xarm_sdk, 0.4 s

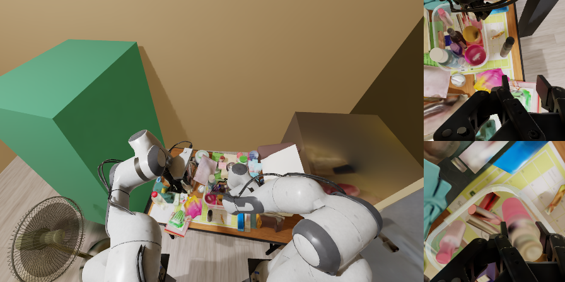R 340 -117 107, 1 0 -100, -72 69 0, 38. L 286 118 352, -9 -43 -90, -98 20 0, 39. Camera -102 -3 1123, 66 2 -75, 5 -100 2
right.set_servo_cartesian([340.3, -116.6, 106.9, -179.8, 0.2, -133.7])
right.set_gripper_position(369)
left.set_servo_cartesian([285.6, 118.3, 351.9, 179.8, -26.0, -101.7])
left.set_gripper_position(382)

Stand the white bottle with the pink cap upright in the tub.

right.set_servo_cartesian([345.2, -115.0, 101.5, -180.1, -0.1, -134.6])
right.set_gripper_position(8)
left.set_servo_cartesian([285.5, 118.5, 351.7, 179.8, -26.0, -101.7])
left.set_gripper_position(385)
